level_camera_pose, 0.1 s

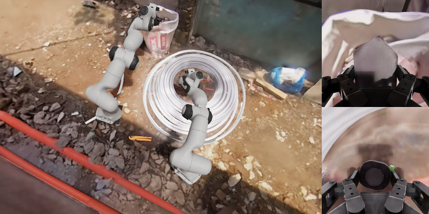R 253 1571 883, -23 91 35, 96 16 21, 57. L -39 1231 1345, 26 77 58, 91 0 -41, 74. Camera 1614, 0 93 35, 100 0 0
R563893471477591535596516521057 L490808586526577558591500459074

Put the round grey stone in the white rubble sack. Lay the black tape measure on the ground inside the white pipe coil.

R564894472477591535596516522017 L491813587526577559591500459034
